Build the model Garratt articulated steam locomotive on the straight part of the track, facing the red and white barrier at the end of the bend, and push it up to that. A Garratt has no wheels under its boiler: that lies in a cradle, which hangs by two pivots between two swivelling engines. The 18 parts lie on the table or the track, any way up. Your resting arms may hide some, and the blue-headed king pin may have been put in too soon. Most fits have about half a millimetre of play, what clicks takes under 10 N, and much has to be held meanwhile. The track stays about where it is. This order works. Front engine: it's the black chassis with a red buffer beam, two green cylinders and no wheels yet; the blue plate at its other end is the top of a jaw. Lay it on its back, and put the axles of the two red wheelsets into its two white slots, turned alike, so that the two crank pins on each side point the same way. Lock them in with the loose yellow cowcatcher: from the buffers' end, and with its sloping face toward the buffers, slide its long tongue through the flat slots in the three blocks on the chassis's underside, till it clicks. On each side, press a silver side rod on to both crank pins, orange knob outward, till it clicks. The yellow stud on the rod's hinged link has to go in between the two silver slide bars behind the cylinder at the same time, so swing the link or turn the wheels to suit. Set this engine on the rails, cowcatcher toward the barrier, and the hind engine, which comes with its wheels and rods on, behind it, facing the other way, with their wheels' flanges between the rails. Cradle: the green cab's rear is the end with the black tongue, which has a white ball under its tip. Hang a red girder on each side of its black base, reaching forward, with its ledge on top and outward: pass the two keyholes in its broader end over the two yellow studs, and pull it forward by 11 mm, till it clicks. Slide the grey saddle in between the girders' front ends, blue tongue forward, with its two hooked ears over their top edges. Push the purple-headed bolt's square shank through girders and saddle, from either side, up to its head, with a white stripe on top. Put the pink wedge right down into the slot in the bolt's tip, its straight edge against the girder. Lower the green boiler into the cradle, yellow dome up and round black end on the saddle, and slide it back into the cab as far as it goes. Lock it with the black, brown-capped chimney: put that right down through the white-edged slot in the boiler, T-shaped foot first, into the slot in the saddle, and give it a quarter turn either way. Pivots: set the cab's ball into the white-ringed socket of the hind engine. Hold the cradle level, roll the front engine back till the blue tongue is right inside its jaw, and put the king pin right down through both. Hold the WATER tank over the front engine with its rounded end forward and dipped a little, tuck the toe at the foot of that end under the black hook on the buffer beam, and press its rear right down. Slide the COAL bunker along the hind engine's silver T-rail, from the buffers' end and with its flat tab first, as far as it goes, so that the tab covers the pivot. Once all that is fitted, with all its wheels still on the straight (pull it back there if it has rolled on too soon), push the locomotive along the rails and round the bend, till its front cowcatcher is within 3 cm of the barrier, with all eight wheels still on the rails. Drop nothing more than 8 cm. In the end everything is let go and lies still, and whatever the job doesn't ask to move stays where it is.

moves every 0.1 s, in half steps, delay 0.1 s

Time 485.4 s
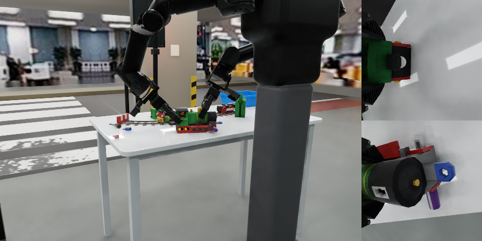C513 R522569557456579459514461409050e619476597 L499572554570571510485500599062e478463507

R492498501
R494498501
R494498501
R494498501
R494498501
R494498501
R494498501
R494498501
R494498501
R494498501
R494498501
R494498501
R494498501
R494498501
R494498501
R497500500500500500490
R499500502
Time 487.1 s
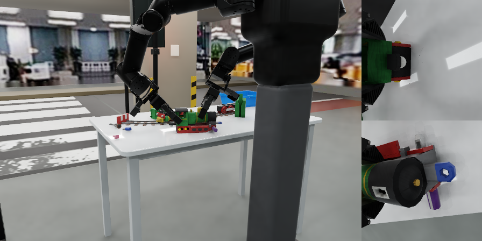C513 R522569557456580458514460409050e618476597 L499572554570571510485500599062e478463507

R499500502500500500514
R499500502500500500510
R500498503500500500508
R502496501 L496500499
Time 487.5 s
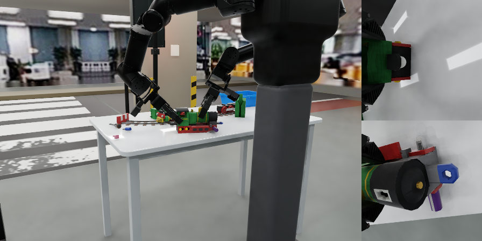C513 R522569557456580459514460409058e618475597 L500572555571570510485500599062e478463507

R514470514 L496500499
R527446524 L496500499
R525442530 L496500499
R521448522
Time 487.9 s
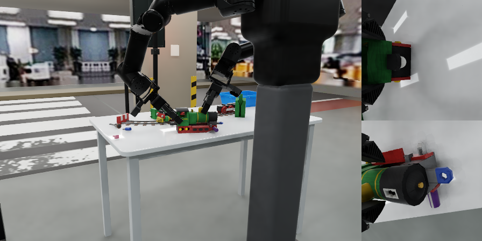C513 R527562562456580459513460409059e623472601 L500572554570570510485500599062e478463507

R512470510
R500488503
R498498496
hold
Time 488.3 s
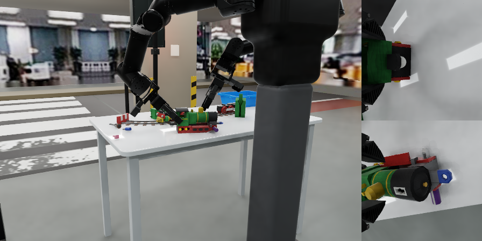C513 R528558563456580459514460409059e627469604 L500572554570570510485500599062e478463507

R500498497
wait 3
R525490497500500500471
R552482496502500501471
R565484498502500501466
R563486494499498502479
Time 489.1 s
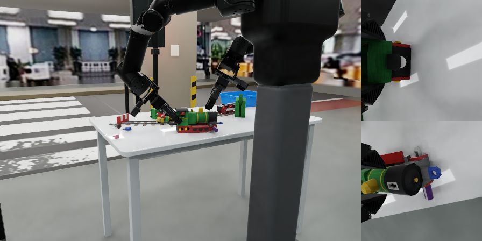C513 R535556563456580459514461409035e632469605 L500572554570570510485500599062e478463507

R563496494500500500470
R564508497500500500477
R546520493500500500487
R529530495e517502501
